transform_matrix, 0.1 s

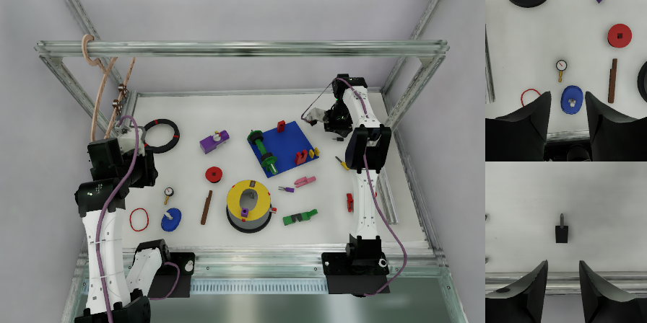R 495 -351 54, 0 0 -100, 100 -5 0, 37. L 220 311 267, 73 -8 -67, -9 -100 1, 38. Camera -167 16 969, 51 3 -86, -1 -100 -4
right matrix: 0.047 0.999 0.000 0.495 0.999 -0.047 -0.003 -0.351 -0.003 0.000 -1.000 0.054; gripper: 0.037
left matrix: 0.673 -0.091 0.734 0.220 -0.052 -0.996 -0.076 0.311 0.738 0.013 -0.675 0.267; gripper: 0.038

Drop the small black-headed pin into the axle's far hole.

right matrix: 0.054 0.998 -0.010 0.493 0.999 -0.054 -0.004 -0.353 -0.004 -0.010 -1.000 0.033
left matrix: 0.673 -0.091 0.734 0.220 -0.052 -0.996 -0.076 0.311 0.738 0.013 -0.675 0.268; gripper: 0.039
